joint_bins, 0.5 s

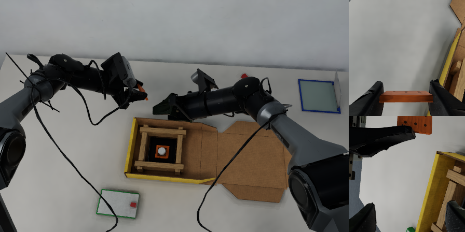R joints 20 112 -76 69 54 -32, 361 14 160, 5 83 -55, 20 -55 -81, 56. L joints -5 116 -82 -62 54 94, 439 90 134, 22 -73 -65, -91 -39 12, 37. Camera 14 -31 821, 45 3 -89, 6 -100 0

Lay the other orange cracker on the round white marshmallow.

119 133 122 139 134 132 147 124 121 140 112 131 152 88
